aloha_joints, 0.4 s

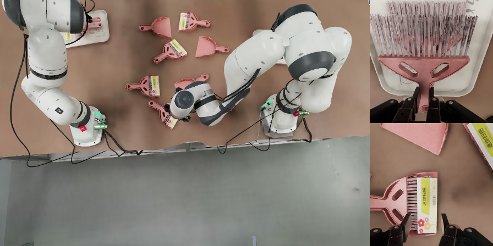R joints 82 20 11 -129 -23 155 144, -32 46 69, 9 13 -99, -52 -84 -16, 51. L joints -46 36 55 -119 -66 121 -49, 577 510 82, 6 -38 -92, 99 14 1, 17. Camera -315 8 1161, 22 -1 -98, -7 -100 -1
[-0.806, 0.634, 0.960, -2.073, -1.148, 2.110, -0.855, 0.20, 1.432, 0.357, 0.192, -2.245, -0.393, 2.698, 2.515, 0.57]

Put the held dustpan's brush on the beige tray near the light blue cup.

[-0.735, 0.749, 0.896, -2.006, -1.209, 2.101, -0.816, 0.00, 1.432, 0.357, 0.192, -2.245, -0.393, 2.698, 2.515, 0.57]
